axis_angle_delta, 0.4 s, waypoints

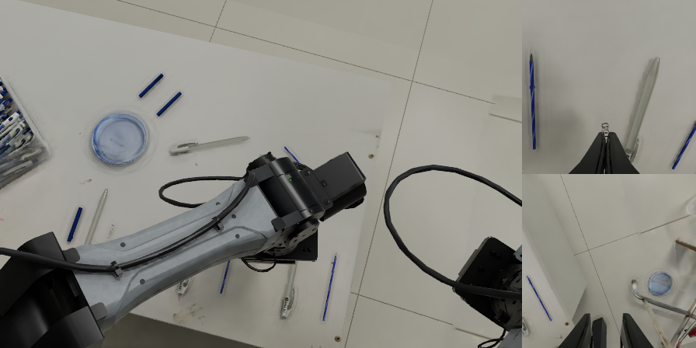R 258 -338 226, 24 -11 -96, -39 -92 0, 20. L 276 -93 66, -1 0 -100, 19 -98 0, 3. Camera 134 -104 812, 31 7 -95, 22 -97 0

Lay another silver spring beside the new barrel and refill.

right position: 0.2 0.0 0.2; rotation: 0.01 -0.84 0.54 0.5; gripper: 2.0
left position: -2.0 -5.1 -1.4; rotation: 0.02 0.00 -1.00 7.4; gripper: 0.0
